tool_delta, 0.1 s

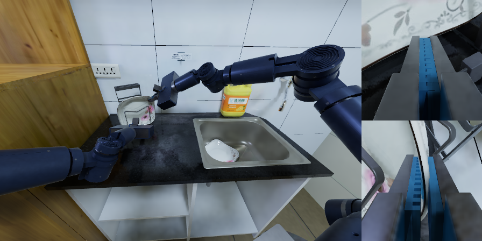R -146 234 577, -78 51 37, 7 -51 86, 4. L -199 366 533, 0 41 91, 100 0 1, 0. Base. Head -23 31. Camera 572, 1 52 85, 100 -1 0

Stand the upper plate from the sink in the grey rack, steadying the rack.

R501499500500500499496 L500500500500500500500 B500500500 E501500
